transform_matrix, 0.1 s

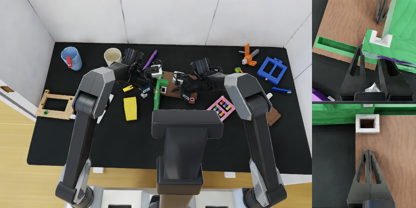R 429 -30 38, 14 69 -71, 98 -20 -1, 0. L 440 42 74, 10 -71 -70, -99 -12 -2, 19. Camera -30 40 968, 39 1 -92, 1 -100 -1
right matrix: 0.147 0.979 0.140 0.429 0.691 -0.203 0.693 -0.030 0.707 -0.005 -0.707 0.038; gripper: 0.000
left matrix: 0.071 -0.992 0.104 0.440 -0.697 -0.124 -0.706 0.042 0.713 -0.022 -0.700 0.074; gripper: 0.019

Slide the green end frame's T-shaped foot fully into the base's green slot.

right matrix: 0.148 0.977 0.155 0.435 0.696 -0.214 0.686 -0.031 0.703 0.006 -0.711 0.039
left matrix: 0.080 -0.993 0.087 0.436 -0.698 -0.118 -0.706 0.041 0.712 -0.005 -0.703 0.072; gripper: 0.018
